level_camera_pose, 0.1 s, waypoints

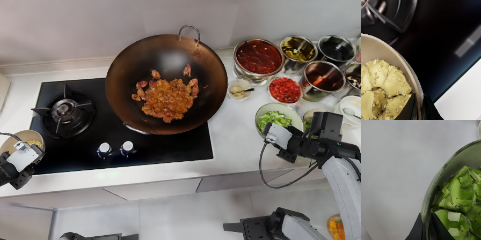R 315 662 258, -31 82 48, 42 -33 84, 6. L -483 668 186, 9 83 56, 73 33 -61, 7. Camera 783, 0 89 46, 100 0 0
R579665314469582548542467584006 L379667297509583556573533439007

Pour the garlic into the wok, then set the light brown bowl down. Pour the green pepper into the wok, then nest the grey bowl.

R579665314469583547542467585000 L390660303508583555572533439000
